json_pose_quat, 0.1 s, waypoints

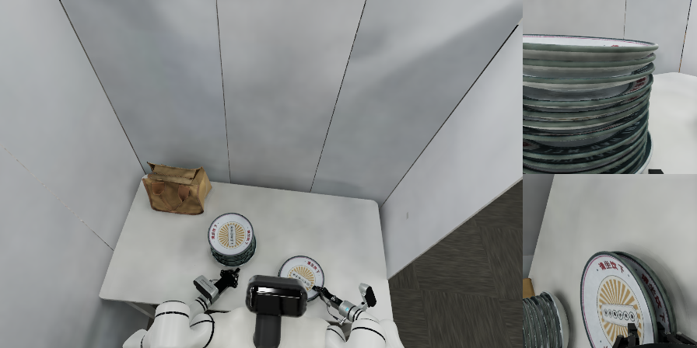R 224 -195 63, 51 60 -62, -43 -44 -79, 23. L 285 135 35, 76 -55 -34, -58 -81 1, 0. Camera -94 24 1387, 54 3 -84, 8 -100 2
{"right": {"position": [0.224, -0.195, 0.063], "rotation": [0.414, -0.838, 0.326, -0.144], "gripper": 0.023}, "left": {"position": [0.285, 0.135, 0.035], "rotation": [0.179, 0.781, -0.248, 0.545], "gripper": 0.000}}

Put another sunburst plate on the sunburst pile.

{"right": {"position": [0.218, -0.200, 0.066], "rotation": [0.351, -0.868, 0.328, -0.124], "gripper": 0.026}, "left": {"rotation": [0.180, 0.779, -0.254, 0.545], "gripper": 0.001}}
